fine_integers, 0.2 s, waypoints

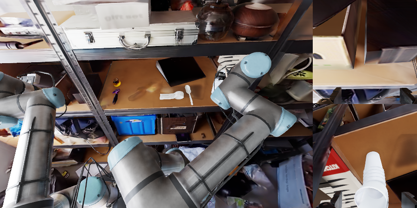R 421 -454 195, 66 -26 -70, 35 94 -2, 88. L 380 464 120, 48 -3 -88, -3 -100 2, 88. Camera -129 -66 637, 67 -1 -74, -3 -100 -2
42107,-45395,19462,4035,23263,-1971,8755,37952,46387,11995,30221,-317,7664,8758

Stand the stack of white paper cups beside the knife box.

41274,-45112,20108,4028,23250,-1998,8760,37953,46387,11998,30221,-317,7665,8760
